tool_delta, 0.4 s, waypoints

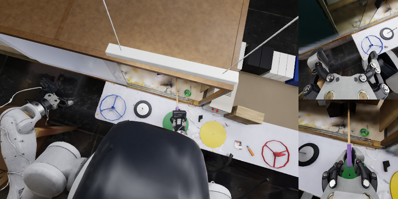R 166 963 104, 1 47 88, 100 0 -1, 13. L -414 813 185, 48 60 64, 79 2 -61, 120. Camera 1027, 0 98 18, 100 0 0

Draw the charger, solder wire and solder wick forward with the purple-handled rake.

R462492433501499500487
